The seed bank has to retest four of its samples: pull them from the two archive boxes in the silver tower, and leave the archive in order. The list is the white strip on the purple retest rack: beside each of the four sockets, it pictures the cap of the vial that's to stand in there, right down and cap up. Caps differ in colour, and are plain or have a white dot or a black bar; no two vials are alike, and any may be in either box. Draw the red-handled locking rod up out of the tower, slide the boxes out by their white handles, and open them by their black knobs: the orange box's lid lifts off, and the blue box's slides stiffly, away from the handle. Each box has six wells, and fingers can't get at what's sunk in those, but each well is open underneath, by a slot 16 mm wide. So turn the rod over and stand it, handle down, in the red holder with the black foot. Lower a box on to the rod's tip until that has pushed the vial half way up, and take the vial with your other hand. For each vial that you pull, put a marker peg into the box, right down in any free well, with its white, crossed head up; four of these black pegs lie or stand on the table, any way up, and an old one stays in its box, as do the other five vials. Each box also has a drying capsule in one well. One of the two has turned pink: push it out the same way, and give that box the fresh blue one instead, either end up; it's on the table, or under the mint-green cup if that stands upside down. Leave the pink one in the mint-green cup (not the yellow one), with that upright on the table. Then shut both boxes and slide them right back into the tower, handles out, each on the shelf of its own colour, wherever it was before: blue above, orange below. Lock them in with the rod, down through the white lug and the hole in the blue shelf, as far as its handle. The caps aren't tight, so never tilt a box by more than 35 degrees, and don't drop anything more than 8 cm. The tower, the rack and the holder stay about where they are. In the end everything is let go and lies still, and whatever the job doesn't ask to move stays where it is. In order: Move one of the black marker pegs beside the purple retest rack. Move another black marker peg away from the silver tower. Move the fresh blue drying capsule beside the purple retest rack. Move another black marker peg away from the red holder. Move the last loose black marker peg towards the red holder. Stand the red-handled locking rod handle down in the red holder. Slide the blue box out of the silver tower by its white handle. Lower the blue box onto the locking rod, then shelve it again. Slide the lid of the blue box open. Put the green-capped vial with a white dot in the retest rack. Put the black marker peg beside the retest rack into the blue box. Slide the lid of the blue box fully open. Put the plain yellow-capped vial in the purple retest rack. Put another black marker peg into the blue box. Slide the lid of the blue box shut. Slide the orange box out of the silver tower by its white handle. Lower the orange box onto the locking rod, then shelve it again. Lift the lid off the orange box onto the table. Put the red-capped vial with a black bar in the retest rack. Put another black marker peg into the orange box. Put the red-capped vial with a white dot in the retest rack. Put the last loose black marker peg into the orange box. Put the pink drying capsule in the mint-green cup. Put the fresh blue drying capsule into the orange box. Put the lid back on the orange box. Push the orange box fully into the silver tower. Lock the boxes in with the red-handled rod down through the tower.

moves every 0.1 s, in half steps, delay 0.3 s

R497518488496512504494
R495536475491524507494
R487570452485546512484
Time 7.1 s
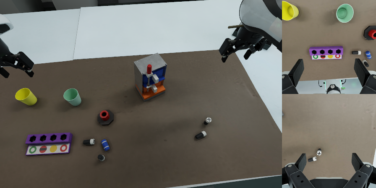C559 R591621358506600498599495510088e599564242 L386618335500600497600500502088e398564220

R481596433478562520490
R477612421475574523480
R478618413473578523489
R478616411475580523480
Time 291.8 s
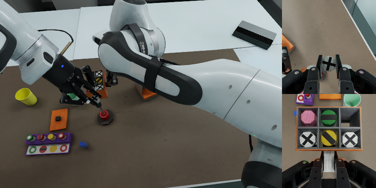C559 R462636341466594492481502598019e568579259 L461609312552584484468501405026e400563208

L436508658
L455516614
L472522573500506500490
L486514539502506500490
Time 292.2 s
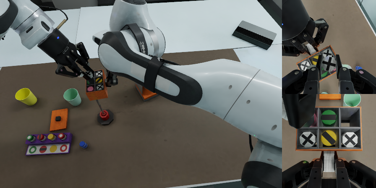C559 R462636341466594492481502598019e568579259 L452611336551585483469499405026e403567229

L490502517
L491490507
L490484503
L490486503
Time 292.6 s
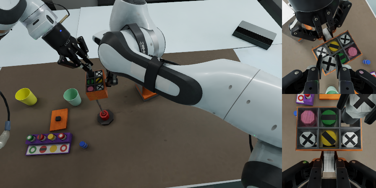C559 R462636341466594492481502598019e568579259 L449615345550585482469498405026e404572240

L490488503
L490492503
L492496503
L496500504
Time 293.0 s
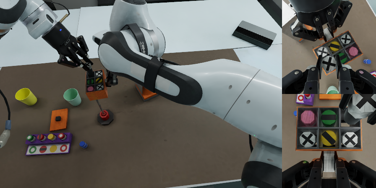C559 R462636341466594492481502598019e568579259 L449614345550585482468499405026e404573240

hold
L502504502
L504504502
hold
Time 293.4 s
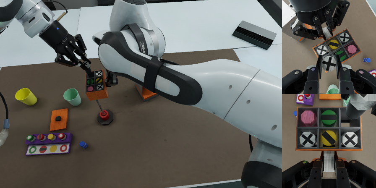C559 R462636341466594492481502598019e568579259 L448613345550585483467500406026e403573240

hold
hold
hold
hold
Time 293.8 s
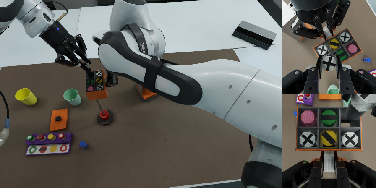C559 R462636341466594492481502598019e568579259 L448614346550585482467500406026e403573241

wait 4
L498506498
L498514496
L498520496
L498526496
L500530496
L500532498
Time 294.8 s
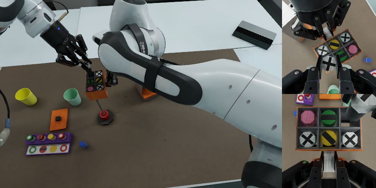C559 R462636341466594492481502598019e568579259 L448614345550585482467500406026e404573241

L500538498
L498542498
L498540496
L496534496
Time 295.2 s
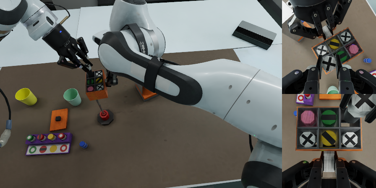C559 R462636341466594492481502598019e568579259 L448618346550585481467499406026e404573241

L497524494
L497516494
L497510492504500500514
L499506492504500500514
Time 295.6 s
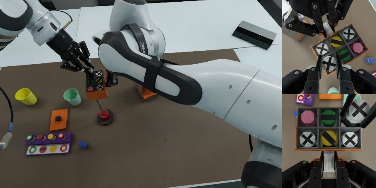C559 R462636341466594492481502598019e568579259 L448622346550584481467498406026e404573241

L499506492504500500514
L499504492502498500507
L497504494
L497502492
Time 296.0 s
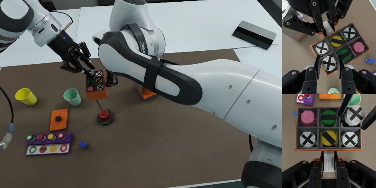C559 R462636341466594492481502598019e568579259 L448623346550584481466499406040e404573241

L497484490
L499466490
L504462468
L508464447
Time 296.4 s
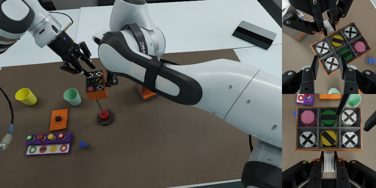C559 R462636341466594492481502598019e568579259 L448623346550584482467499406040e404572240

R500508500 L514482415498500502506
R500518500 L516500393496500502506
R500528500 L513516405498500502506
R500540500500502502490 L508526426
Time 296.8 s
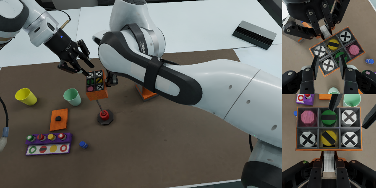C559 R462636341466594492481502598019e568579260 L449618341551584483466501406040e403570234

R500550500 L503522458
R500554502 L498516480
R500552500 L496506496
R498548498
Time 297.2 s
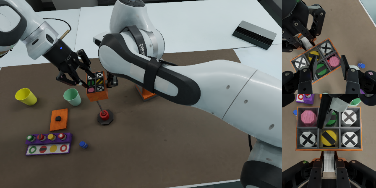C559 R463640341467594491482503598019e568579260 L451621329550585481465500406046e402566225

R498534498 L500498504
R496522498 L500496504
R496512498504496504490 L500496504
R496506498504496504490 L500496504
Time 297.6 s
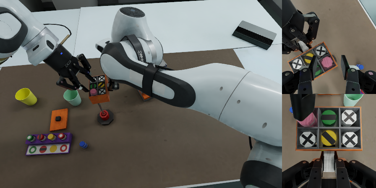C559 R463646341467594491483503599019e568579260 L451622328550585481466500406046e402565222

R496506498504496504490 L500496504
R496506498502496504490 L500496504
R498506496 L500496502
R500504496 L500496502
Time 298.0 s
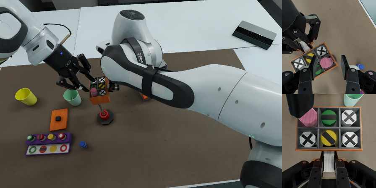C559 R463647341467594492483503599019e568579260 L451622328550585482466500406046e402565222

R499500494
R499496494
R501494494
R502494496
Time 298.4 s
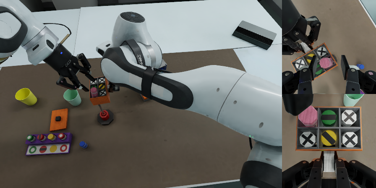C559 R462649342467594492482502598019e568579260 L451622329550585482466500406046e402565222

R504494498
R504496498
R504498498
hold
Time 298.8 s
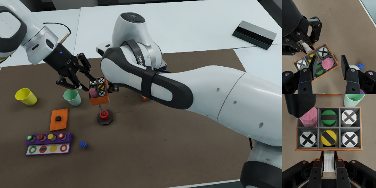C559 R462648341466594492482502598019e568579260 L451621329550585482466501406046e402565222

hold
hold
hold
hold
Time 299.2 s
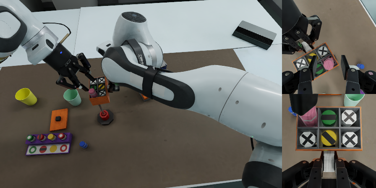C559 R462648341466593492482502598019e568578259 L451621329550585482466501406046e402565222

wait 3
L500518504
L498536504
L498558504
L497578506
L497582508
L497578506
L498554504
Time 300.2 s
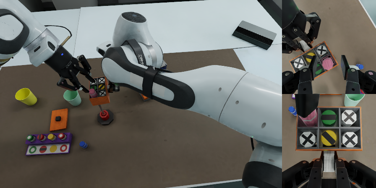C559 R463648341466594492482502598019e568578259 L451626328550585481467498406046e402565223

L500532502
L502514502
L502508504
L502506502
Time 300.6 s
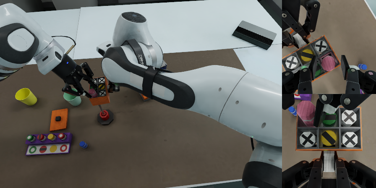C559 R463648341466594492482502598019e568578259 L450635329549585480467497406046e402565224

L502504498
L502502496
L502498496
L504496496500498498460
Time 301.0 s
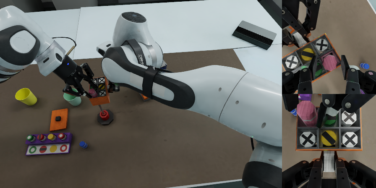C559 R463648341466594492482502598019e568578259 L450636330549585481466499406046e402565224

L504494496500498498460
L504494496500498498460
L504494496500498498472
L502496496498498500473
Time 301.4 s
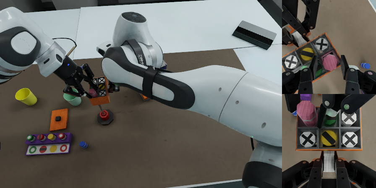C559 R463648341466594492482502598019e568578259 L450636330549585482466500406029e402565224

L502498496498500500473
L502498496498500500473
hold
hold
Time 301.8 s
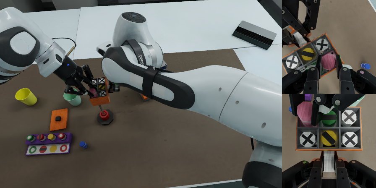C559 R463648341466594491481502598019e568578259 L450636330550585482466500406028e402565223

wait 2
L500478498
L500456498
L494428501
L485406508500500504490
L450396529503500510474
L416394551506500517475
R500488502 L373426576509500525475
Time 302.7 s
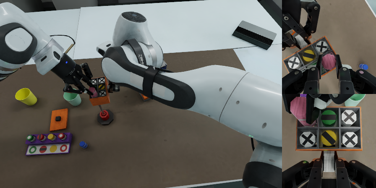C559 R463648341466594491481502598019e568578259 L450629329550585482466500406026e402565223

R498472502 L344460597509500531490
R498454502502502502490 L332508612506500533490
R500442498 L331542620506504533490
R502442496 L350588612505506531490
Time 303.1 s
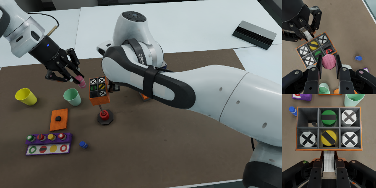C559 R462646341465593492481502598019e569578259 L437613333544589487468502405026e401566225

R505446493 L368620600505506529490
R505464494 L405652576503506525490
R505482494496502496490 L433672557504506519490
R505494494496502496490 L452684537504506517490
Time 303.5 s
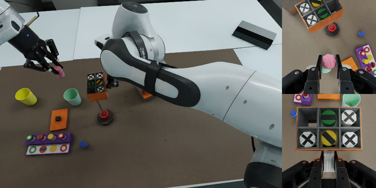C559 R462638342464593493481500598019e569578259 L416621345533594489468501405026e399569234

R504502496496504496490 L455688523502506514490
R502502498 L460666516503506512490
R502504498 L466642512503506512490
L472610513503506512490
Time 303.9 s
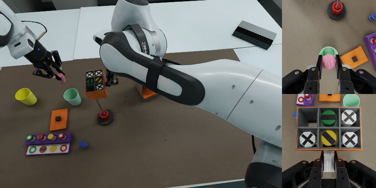C559 R462636341464593492480501598019e569578259 L409645352528595491469500405026e399572239

L477588511503506510490
L481556512503508510490
R500502504 L482534514503508508490
R500502504 L484520514503508508490
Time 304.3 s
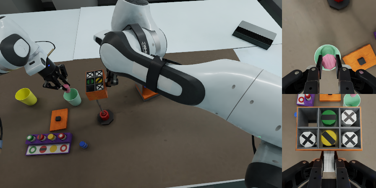C559 R463636340464593491482502598019e569578259 L407663352527596491469500405026e399573241

R500502504 L484516516503508508490
R500504504 L484516516503508508490
R500504504 L484516516503508508490
L486514515501506506490
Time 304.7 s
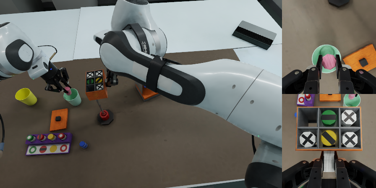C559 R462636340464593491482502598019e569578259 L406666352527596491469500405026e399573241

L491512511499504506490
L495508509
L497502510
L497496508
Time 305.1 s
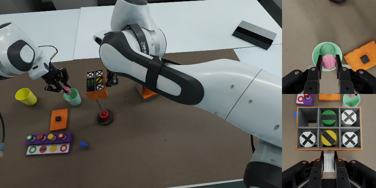C559 R462636341465593492482502598019e569578259 L405668353524597491466500406026e399574242

L497496506
L496496500
L498498496
L501498494
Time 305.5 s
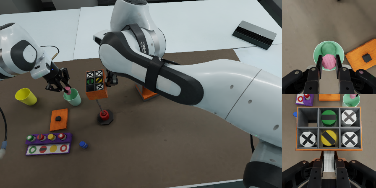C559 R462636341465593492482502598019e569578259 L405668354522597491466500406026e399574243

L501498494
L501498494
hold
hold
